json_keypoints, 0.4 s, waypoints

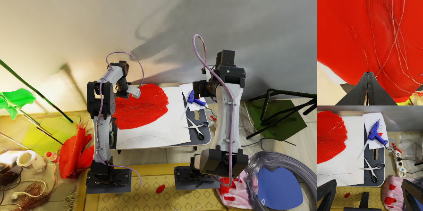R 270 -248 321, 47 3 -88, 3 -100 -1, 90. L 455 152 61, 1 0 -100, -98 20 -1, 0. Camera -180 -35 902, 56 -1 -83, -4 -100 -2
{"right": {"points": [213.4, -251.1, 426.7, 268.3, -193.4, 321.6, 271.7, -302.9, 320.3]}, "left": {"points": [454.3, 152.6, 180.8, 445.2, 154.1, 60.7, 464.8, 150.0, 60.8]}}

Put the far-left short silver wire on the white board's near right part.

{"right": {"points": [213.4, -251.1, 426.7, 268.1, -193.3, 321.5, 271.7, -302.8, 320.2]}, "left": {"points": [353.8, 33.2, 193.5, 344.0, 35.3, 73.5, 363.8, 32.3, 73.5]}}
